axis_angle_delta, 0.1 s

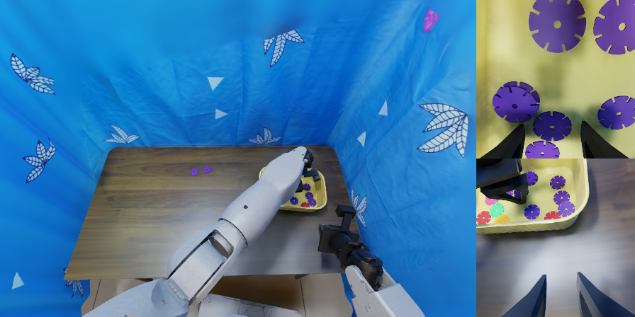R 401 -161 116, 64 16 -75, 9 -99 -14, 27. L 567 -48 15, 1 1 -100, -95 -31 -1, 48. Base. Head 10 58. Camera 147 69 844, 53 9 -84, 18 -98 0

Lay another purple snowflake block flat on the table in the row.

right position: 0.0 0.0 0.0; gripper: 2.8
left position: -0.1 -0.1 -0.2; rotation: 0.30 0.78 -0.55 0.2; gripper: 4.9
base: 0.0 0.0 0.0
